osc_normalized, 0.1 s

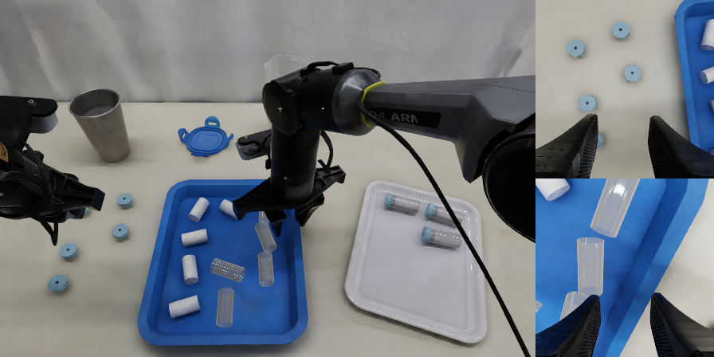R 349 -46 60, -1 1 -100, 42 -91 -1, 35. L 299 241 153, 40 -1 -92, -11 -99 -4, 36. Camera 19 -16 506, 68 0 -73, 1 -100 1

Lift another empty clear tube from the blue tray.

[-0.010, 0.025, -0.002, 0.000, -0.001, -0.018, 0.27, 0.000, 0.000, 0.000, 0.000, 0.000, 0.000, 0.27]
